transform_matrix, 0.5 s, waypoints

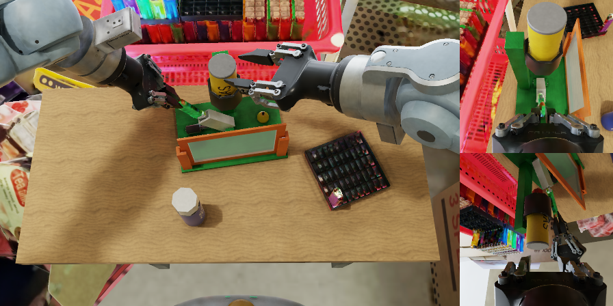R 470 -17 800, 43 75 -50, -87 50 0, 43. L 487 91 661, 6 -44 -90, -99 -13 -1, 9. Camera 136 -29 1364, 34 4 -94, -1 -100 -4
right matrix: -0.250 -0.866 0.434 0.470 -0.431 0.500 0.751 -0.017 -0.867 0.001 -0.498 0.800; gripper: 0.043
left matrix: 0.118 -0.991 0.064 0.487 -0.890 -0.134 -0.436 0.091 0.441 -0.005 -0.898 0.661; gripper: 0.009

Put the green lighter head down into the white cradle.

right matrix: -0.250 -0.865 0.435 0.470 -0.430 0.502 0.751 -0.017 -0.868 0.001 -0.497 0.800; gripper: 0.044
left matrix: 0.109 -0.992 0.063 0.487 -0.868 -0.126 -0.480 0.083 0.484 -0.002 -0.875 0.656; gripper: 0.000
